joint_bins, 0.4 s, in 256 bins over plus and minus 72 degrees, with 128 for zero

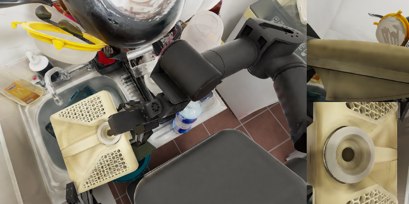R joints -66 -34 65 -134 -88 74 -20, 298 59 200, 18 59 -79, 98 -9 15, 92. L joints 76 22 8 -138 -54 -9 38, 218 257 189, 98 -11 15, 10 -41 -91, 34. Camera 159 36 792, 27 -15 -95, -49 -87 0

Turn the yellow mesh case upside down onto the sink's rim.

128 128 128 128 129 128 130 195 128 128 128 128 128 128 128 0
